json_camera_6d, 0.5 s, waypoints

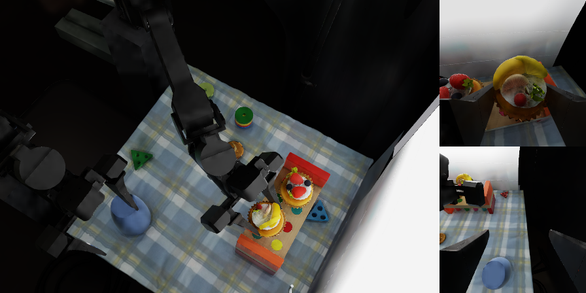R -174 137 728, 66 63 42, -53 78 -34, 85. L 88 135 817, 65 73 21, -67 68 -30, 57. Camera 932, 0 -40 -92
{"right": {"position": [-0.174, 0.137, 0.728], "rotation": [0.541, -0.001, -0.841, -0.527, 0.779, -0.340], "gripper": 0.085}, "left": {"position": [0.088, 0.135, 0.817], "rotation": [0.362, -0.050, -0.931, -0.673, 0.677, -0.298], "gripper": 0.057}}

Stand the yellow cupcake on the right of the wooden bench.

{"right": {"position": [-0.174, 0.137, 0.728], "rotation": [0.542, -0.001, -0.840, -0.527, 0.779, -0.340], "gripper": 0.086}, "left": {"position": [0.103, 0.152, 0.838], "rotation": [0.370, -0.052, -0.928, -0.673, 0.673, -0.306], "gripper": 0.054}}
